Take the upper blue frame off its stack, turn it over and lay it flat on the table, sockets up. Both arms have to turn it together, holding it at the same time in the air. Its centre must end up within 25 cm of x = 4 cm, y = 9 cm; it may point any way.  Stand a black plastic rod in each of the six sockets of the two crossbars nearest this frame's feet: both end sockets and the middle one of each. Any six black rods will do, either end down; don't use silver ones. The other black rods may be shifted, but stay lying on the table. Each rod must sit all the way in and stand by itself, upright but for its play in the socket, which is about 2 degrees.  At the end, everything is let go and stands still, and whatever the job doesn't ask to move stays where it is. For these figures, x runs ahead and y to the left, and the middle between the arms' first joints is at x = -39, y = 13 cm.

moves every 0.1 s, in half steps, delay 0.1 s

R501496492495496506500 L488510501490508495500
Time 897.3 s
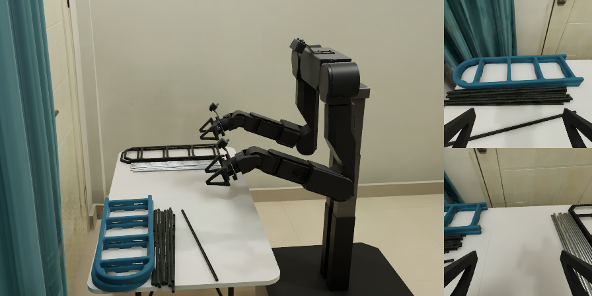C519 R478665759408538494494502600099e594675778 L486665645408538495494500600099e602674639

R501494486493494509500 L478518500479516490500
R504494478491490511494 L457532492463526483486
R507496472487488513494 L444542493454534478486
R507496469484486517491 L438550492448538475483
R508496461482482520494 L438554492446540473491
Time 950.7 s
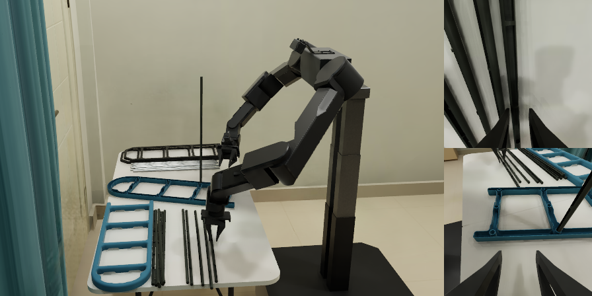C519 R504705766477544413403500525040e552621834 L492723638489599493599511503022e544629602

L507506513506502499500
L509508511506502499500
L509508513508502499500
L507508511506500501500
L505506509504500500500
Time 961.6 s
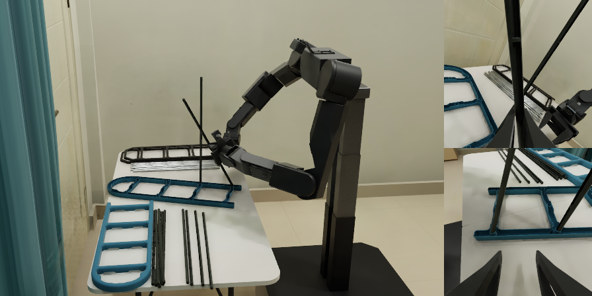C519 R504705766477544413403500525040e552621834 L493663732441499581576466555009e571668634

L575472553485512527492
L573482553486514525492
L570488551486514523492
L562498544486514519492e509506511
L557504539489514515492
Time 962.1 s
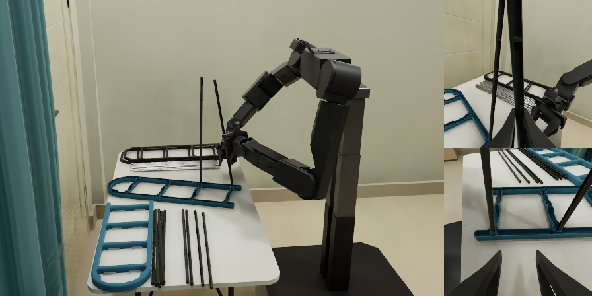C519 R504705766477544413403500525040e552621834 L506659741449498586586492551009e572669635

L543512530491510509492
L534514525493508507492
L521512514
L513512509502500500492
L509514507
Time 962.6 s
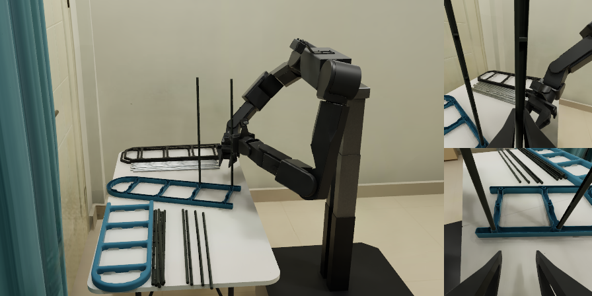C519 R504705766477544413403500525040e552621834 L512662745452499588588501548009e573669636

L507522507
L507522507
L507520507
L507520507496502496492
L507520507496502496492
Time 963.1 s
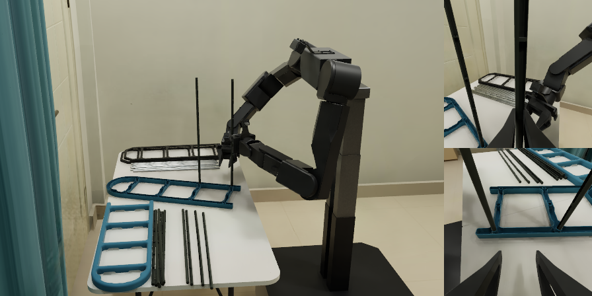C519 R504705766477544413403500525040e552621834 L512662745452497588588501548008e574670636

L507520507496500496492
L505520507496500496492
L506520505497502494492
L506520505497502494492
L506520505
L506520505
L506520503
L506520503
L506520503
L506520503
L506520503496500496524
L506520503496500496524
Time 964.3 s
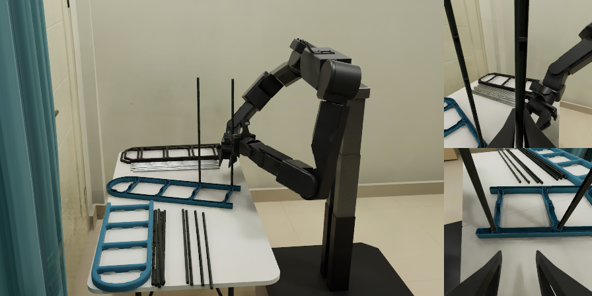C519 R504705766477544413403500525040e552621834 L512663746452498588588501548013e574670636

L506514503498502496519
L502486502
L496480500
L498486500
L496488500
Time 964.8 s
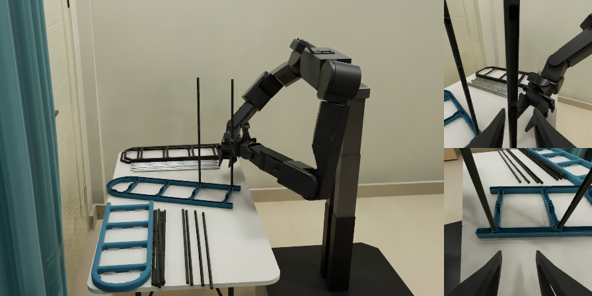C519 R504705766477544413403500525040e552621834 L513667746453501588588499547031e576669633

L508488477
L520490456
L528504432496500500500
L527514420490500495500
L508520410480500494500
L489522405470502495500
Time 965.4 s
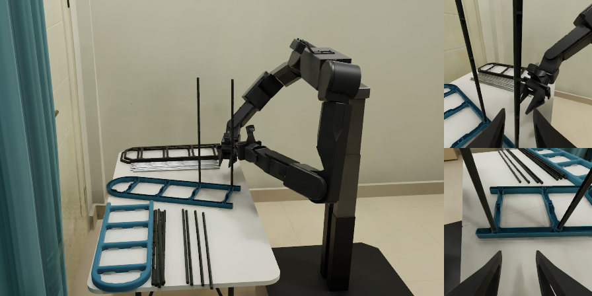C519 R504705766477544413403500525040e552621834 L518669731454509588589501546031e578665622

L475528399464502495500
L464524394460502494500
L462530390456504494500
L460534386454504494500
L457540380453504492496e477442442
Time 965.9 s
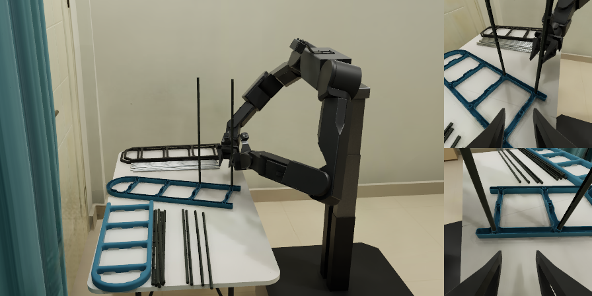C519 R504705766477544413403500525040e552621834 L513679705461546580592509539031e575652603

L453544377451504491500e476444452
L445550372449500489500
L448552371449500489500
L452554371449500487500
L460560372447502485500
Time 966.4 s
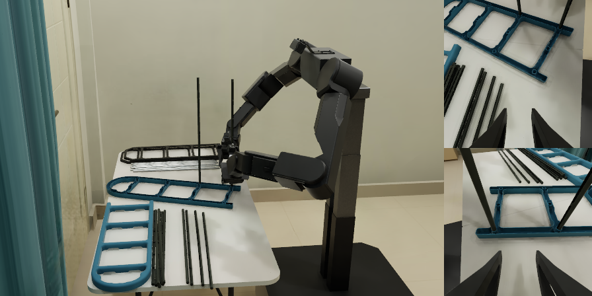C519 R504705766477544413403500525040e552621834 L503689675471579553595516528027e567638593

L458558372447502487500
L456556369449502487500
L458560370449500485495
L458562368449498487495
L462566390459500488500
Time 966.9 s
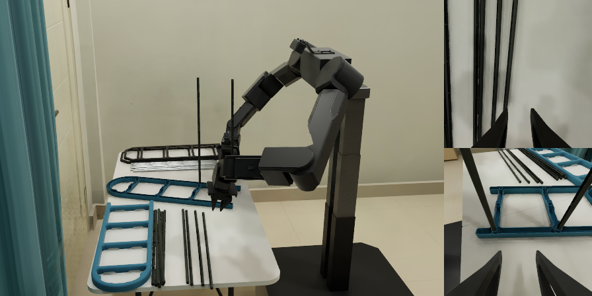C519 R504705766477544413403500525040e552621834 L492704640482598509597516515022e556630593

L468570417469500489500
L476568454485500493500e471518533
L486562473494498495500
L495538491
L504518498
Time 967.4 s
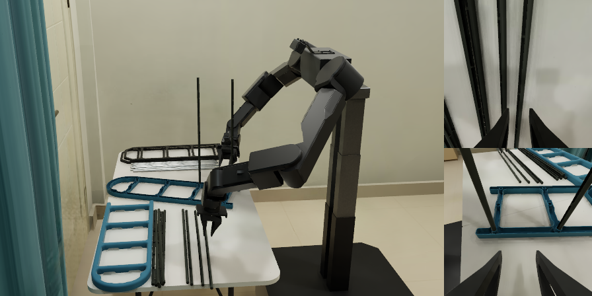C519 R504705766477544413403500525040e552621834 L487715629485599498598515513022e551629597

L505510507
L505510507
L505510507
L505510507
L503508506
L501504506
hold
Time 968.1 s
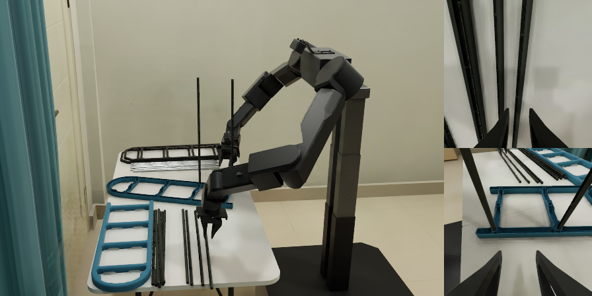C519 R504705766477544413403500525040e552621834 L488716630486599498598514513022e550630598

hold
hold
L484506499500508502505
L468512497500514504505
L484520499500510498500
L504522498498506496500
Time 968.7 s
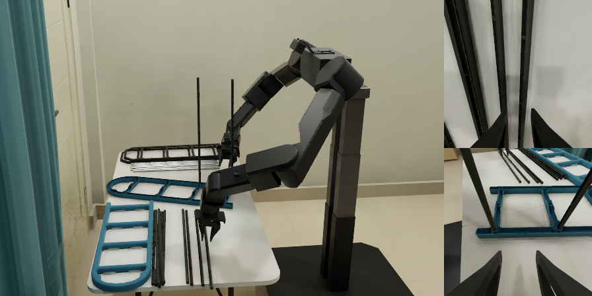C519 R504705766477544413403500525040e552621834 L485719631485599501599515508026e548630599

L513516493
L507506495
hold
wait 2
L506506497
L508510497
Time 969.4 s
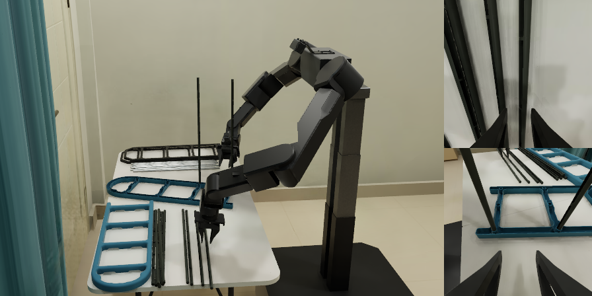C519 R504705766477544413403500525040e552621834 L486721630486599500599514506026e547631601

L514514497500498498500
L518516498
L516514497500498498500
L514512497
L508508497498498498500
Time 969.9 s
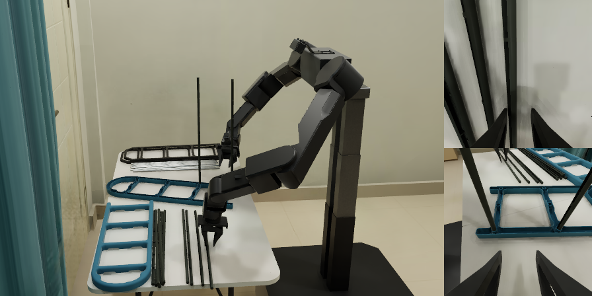C519 R504705766477544413403500525040e552621834 L489724631487599500599513507026e548632601

L510506497
L510506497500498498474
L510506497500500498474
L504506496500498500487
L506504497500498498492
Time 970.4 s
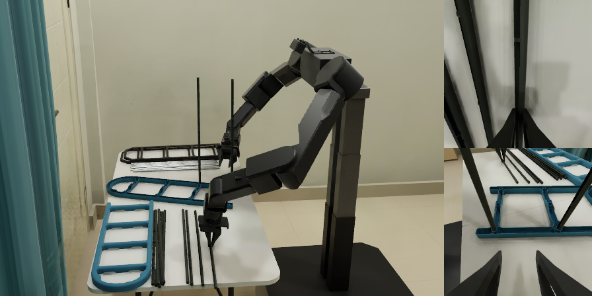C519 R504705766477544413403500525040e552621834 L490725631488599499599512507009e548632601

L506504497500500498492
L504504496500500500492
L504504496
L506504497
L506504497
L506504499
L506504499
L506504499
L506504499
L506504499
L506504499
L506504499
L506504499
L506504499
L506504499
L508480499
L510456499500498498492
L490438521510496501492
L456424546519492508492
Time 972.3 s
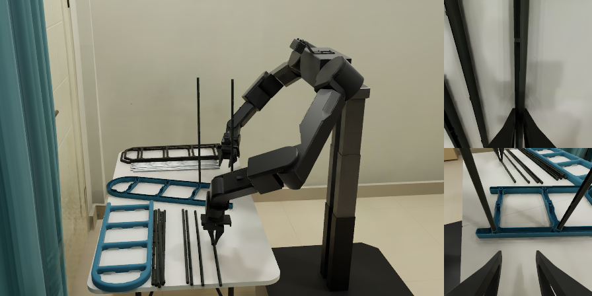C519 R504705766477544413403500525040e552621834 L492719633492600502599508512009e549632599

L444420563523490510492
L437416571525490510492
L434414582527488511492
L434410584529488509492
L432406584533486509492
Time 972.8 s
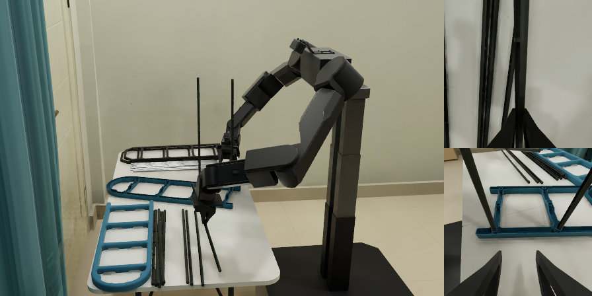C519 R504705766477544413403500525040e552621834 L482705647488597521597506525009e547631600

L427402578535482509492
L424396579539478510492
L422392583543476510492e479512530
L420388583549474511492
L420386585555470509492
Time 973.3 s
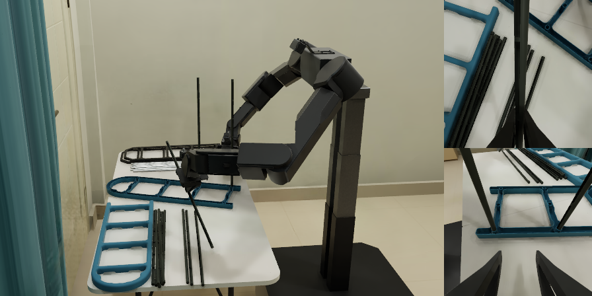C519 R504705766477544413403500525040e552621834 L465681668475582552588497547009e543633607

L426392580558468507492
L429394578561466510492
L439408573565466510492
L453424570568466506492
L466444563564466504492
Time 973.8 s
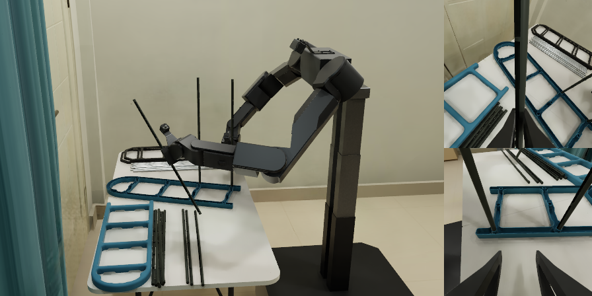C519 R504705766477544413403500525040e552621834 L447659685449543574569469565009e542642618

L472448566564466508492
L484464563557472509492
L493482558552476507492
L496498542540480504492e528548571
L501508532532484501492e524538563
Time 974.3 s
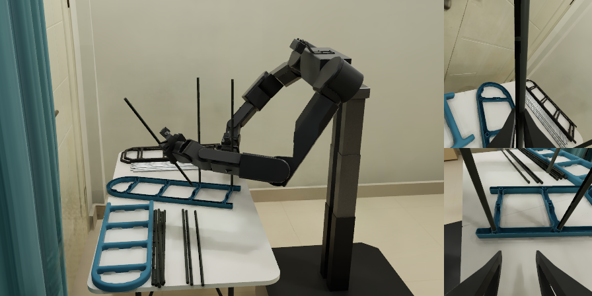C519 R504705766477544413403500525040e552621834 L443654699428504569555442560009e548656633

L504524518518490498492
L509538507504498496492
L506536497
L506536497500500498492
L504522496
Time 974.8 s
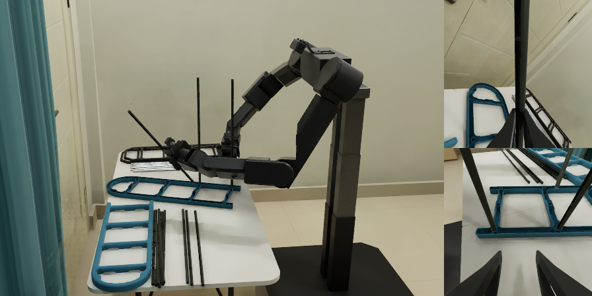C519 R504705766477544413403500525040e552621834 L445662702425500566551436557009e551660640

L500508496
L498494498
L498490498
L498490498
L496490498
L498490500
L498494500
L498496500
hold
hold
L498496500
L498496500
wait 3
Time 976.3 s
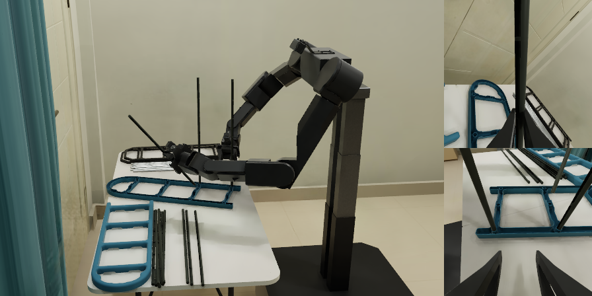C519 R504705766477544413403500525040e552621834 L445664702425500566551435557009e552661640

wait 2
L508510499502498500492
L514520497502496502492
L518528498504496502492
L524538498504496500492
L520536498
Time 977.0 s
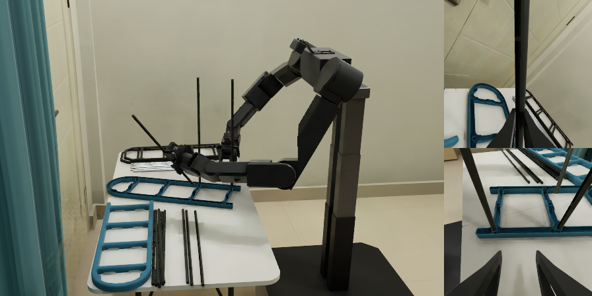C519 R504705766477544413403500525040e552621834 L447666702423495564552437557009e554662640

L516532495502496498492
L510524497
L508522499
L506518499
L506516499
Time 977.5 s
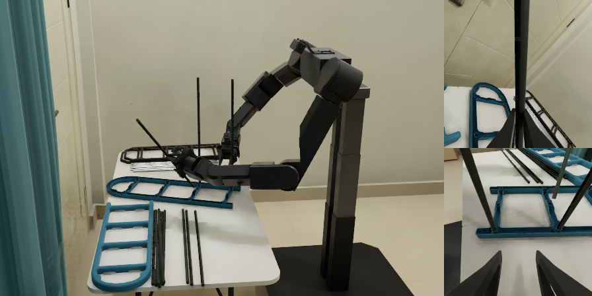C519 R504705766477544413403500525040e552621834 L448667701422494563551437558009e556663641

L506514499
L504512500
L502508500
hold
hold
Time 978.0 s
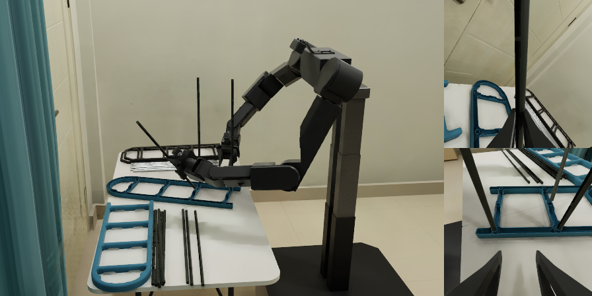C519 R504705766477544413403500525040e552621834 L449669701422495563551436558009e557664641

hold
L504508498
L508514497502498500492
L508518497
L506516497
L500508496
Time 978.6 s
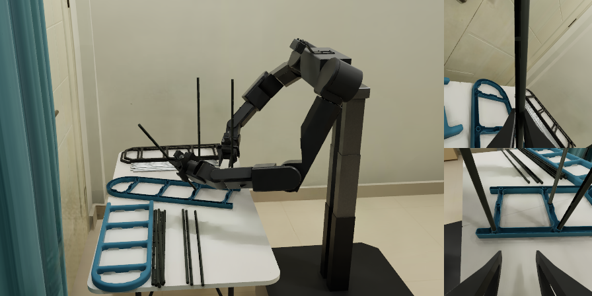C519 R504705766477544413403500525040e552621834 L450672701422494562550435557009e558664641

L498506496500498500492
L498510496
L498510496498498500492
L500508496
L500506498
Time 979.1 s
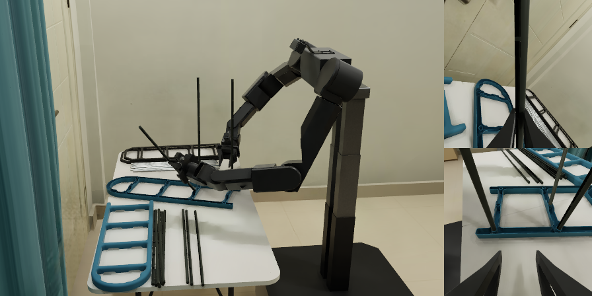C519 R504705766477544413403500525040e552621834 L450673700421494561550436558008e557664641

L500504498
L500506498
L500504500
L500506498
L500504500
L500504498
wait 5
L494492520492510503492
L488482539485520507492
L505476553477516512492
L527470551472502518492
L551462557476502522492
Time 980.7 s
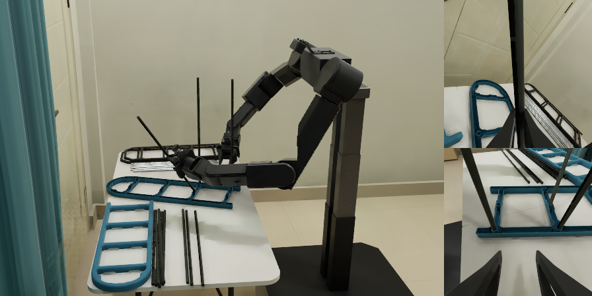C519 R504705766477544413403500525040e552621834 L450668707425499566558450565009e554662641

L560460566478508524491
L562466570478510524491
L564474570478512524491
L562482566480512522491
L558490564480512520491
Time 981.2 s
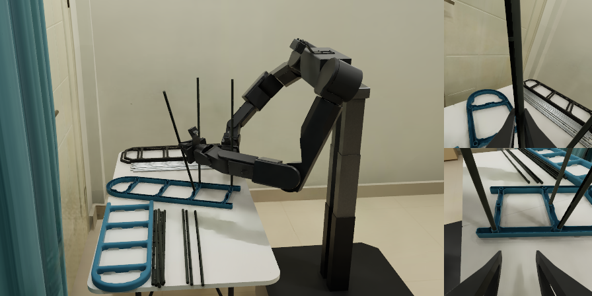C519 R504705766477544413403500525040e552621834 L463660723429497571570483570009e558665642

L553500557482512516492
L548506551485512513492
L537514540487510509492
L529516531489508507492
L517512516496504504492
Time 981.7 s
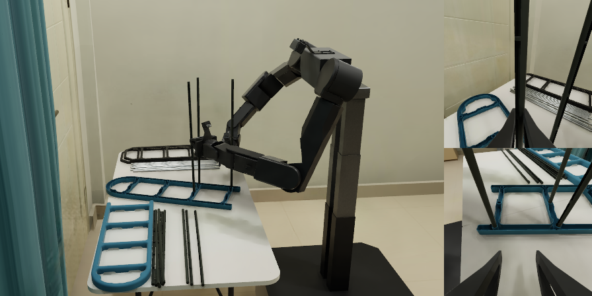C519 R504705766477544413403500525040e552621834 L471662732434500575575500566009e559665642

L510512505
L508518505
L508526505
L506526505
L506526503
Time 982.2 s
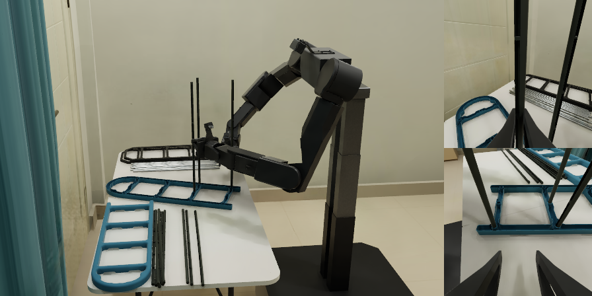C519 R504705766477544413403500525040e552621834 L471662732435497576576501566008e559665643

L506524503
L506524503
L506524503
L506524503
L506524503
L506524503
L506524503
L506524503
L506524503
L506524503
L506524503
L506524503498502496524
L506524503498502496524
L504518500498500496519
